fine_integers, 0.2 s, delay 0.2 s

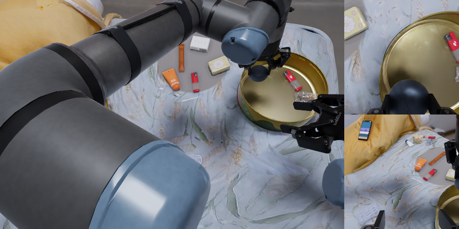R 327 -217 296, 35 72 -61, 86 -50 -9, 72. L 521 -179 200, 4 -16 -99, -4 -99 16, 53. Camera 76 -7 802, 41 11 -90, 12 -99 -6
32709,-21674,29559,-21324,-11668,-9817,7203,52117,-17870,20033,29820,-552,581,5284

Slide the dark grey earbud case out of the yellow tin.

40165,-12201,23611,-17752,-14284,-9664,7260,49818,-3343,20276,28355,-636,39,1248
